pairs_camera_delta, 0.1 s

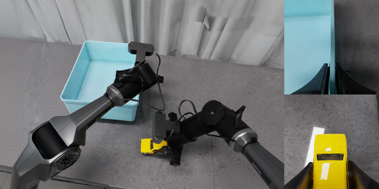R 48 159 617, -59 46 67, 5 -80 59, 44. L -11 -60 731, -4 -6 100, 99 13 5, 3. Camera 636, 0 -62 -78

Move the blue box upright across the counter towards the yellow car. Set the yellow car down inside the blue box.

R: position x=-3 y=-11 z=-13 rotation rx=+1.4 ry=-1.2 rz=+1.0 grip=-11 | L: position x=-1 y=-11 z=-12 rotation rx=+1.8 ry=+0.7 rz=-0.6 grip=-3
